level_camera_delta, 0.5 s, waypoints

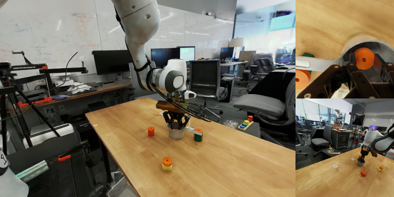R 124 365 576, 0 100 0, -85 0 53, 36. Camera 403, -2 31 95, 100 6 0

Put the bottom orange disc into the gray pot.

R499496499500500500513
